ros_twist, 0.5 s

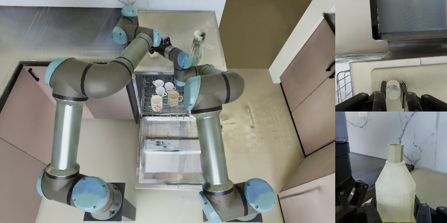R 850 124 -527, 76 60 -26, 62 -79 -1, 54. L 793 218 -607, 0 0 -100, 100 -10 0, 24. Camera -123 40 305, 51 -1 -86, 0 -100 2

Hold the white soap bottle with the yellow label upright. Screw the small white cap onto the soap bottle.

right_twist: {linear: {x: 0.000, y: 0.000, z: 0.000}, angular: {x: 0.00, y: 0.00, z: 0.00}}
right_gripper: {position: 0.015}
left_twist: {linear: {x: -0.027, y: -0.019, z: 0.146}, angular: {x: 0.00, y: 0.01, z: -0.87}}
left_gripper: {position: 0.000}
